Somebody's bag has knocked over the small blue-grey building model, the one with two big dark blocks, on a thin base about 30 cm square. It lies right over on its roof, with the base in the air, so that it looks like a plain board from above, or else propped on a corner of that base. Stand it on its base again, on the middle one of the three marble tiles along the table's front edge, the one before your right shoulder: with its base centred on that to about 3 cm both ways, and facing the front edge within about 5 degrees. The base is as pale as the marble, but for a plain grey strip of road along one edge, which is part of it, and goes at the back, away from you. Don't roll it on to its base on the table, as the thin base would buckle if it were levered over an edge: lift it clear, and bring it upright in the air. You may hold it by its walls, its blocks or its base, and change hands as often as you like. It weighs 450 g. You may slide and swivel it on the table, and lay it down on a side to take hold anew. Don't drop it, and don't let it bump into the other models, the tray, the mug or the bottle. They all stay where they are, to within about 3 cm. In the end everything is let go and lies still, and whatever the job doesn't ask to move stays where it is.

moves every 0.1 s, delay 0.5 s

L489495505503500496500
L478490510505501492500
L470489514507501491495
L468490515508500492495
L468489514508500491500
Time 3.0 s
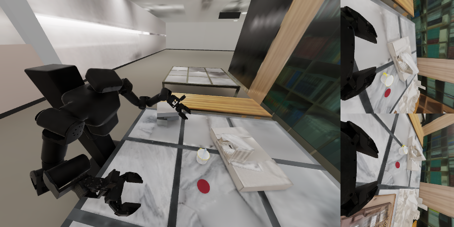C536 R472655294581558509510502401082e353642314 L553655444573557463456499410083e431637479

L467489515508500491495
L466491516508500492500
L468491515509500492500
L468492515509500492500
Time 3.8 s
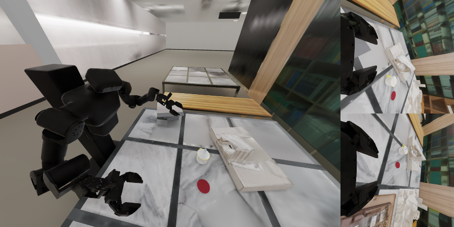C536 R472655294581558509510502401082e353642314 L532645454585544472458526413076e401638487

L467494516509500493500
L467495517510499493494
L466496518510499494494
L467496516510499494495
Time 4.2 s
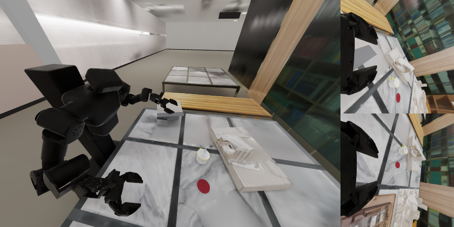C536 R472655294581558509510502401082e353642314 L519640459590536476462542418076e381633489

L468497517510499494495
L467498517511499494500e465459495
L469500519510499495500e471457500
L468503517511500496500
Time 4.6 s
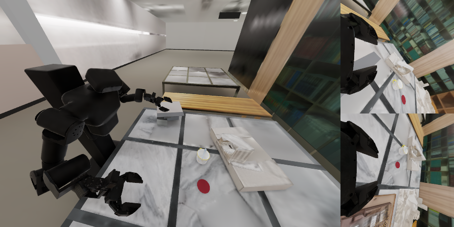C536 R472655294581558509510502401082e353642314 L506636465594527480468557425074e361624486

L467503519512499495500
L471503518510498496500e484462499
L472505518511498496495e489461506
L469508516513500496495
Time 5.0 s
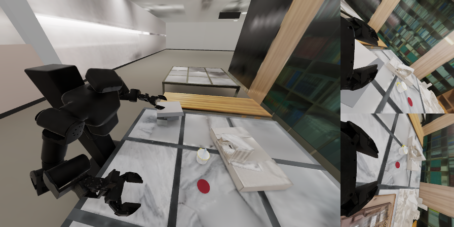C536 R472655294581558509510502401082e353642314 L494633471597519485476571434069e346611482

L473508516510499497500
L475510518511499497500e497477504
L473512519514499495500e500476509
L477516514511500498500
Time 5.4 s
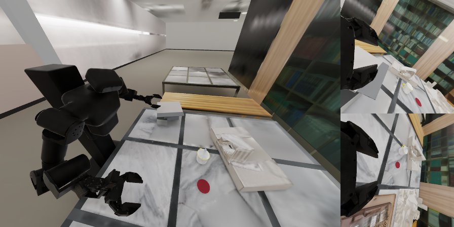C536 R472655294581558509510502401082e353642314 L482632478599512489484582445068e338598480

L481519513510500498495
L481522517512499496495e504497508
L484520516510498497500e506494513
L489526511510500500500
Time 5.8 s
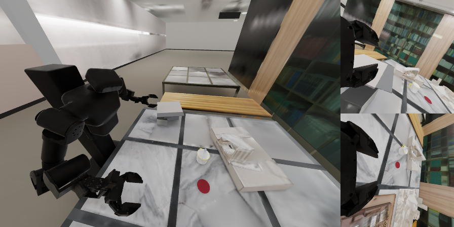C536 R472655294581558509510502401082e353642314 L471634485599506492491591460064e336588480

L492529511510500499500
L494527512509499498500
L497520508506499498500e509508511
L499516505504500499500e510504514
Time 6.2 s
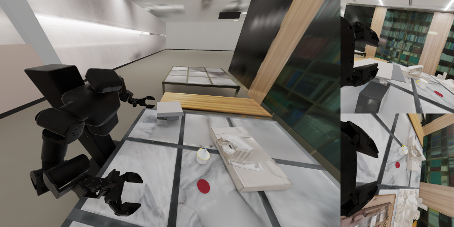C536 R472655294581558509510502401082e353642314 L463641491600502494497597476060e336586482

L500517502504501500495
L500514504503500500495
L501510503502499499500
L501509502502499499500
